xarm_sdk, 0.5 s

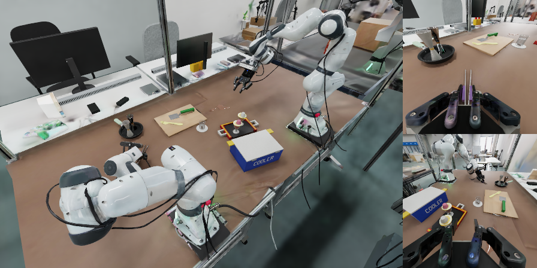R 414 -224 217, -13 81 -57, 99 16 0, 45. L 494 529 16, 52 -59 -62, -75 -66 0, 26. Camera -352 753 964, 55 -46 -70, -64 -77 0
right.set_servo_cartesian([414.3, -224.1, 216.7, -179.6, -55.2, 98.9])
right.set_gripper_position(452)
left.set_servo_cartesian([493.9, 529.0, 16.3, -179.6, -51.9, -49.0])
left.set_gripper_position(263)

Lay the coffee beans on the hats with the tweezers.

right.set_servo_cartesian([414.1, -224.1, 216.7, -179.5, -55.2, 98.9])
right.set_gripper_position(454)
left.set_servo_cartesian([504.8, 508.5, 99.3, -167.6, -49.7, -64.8])
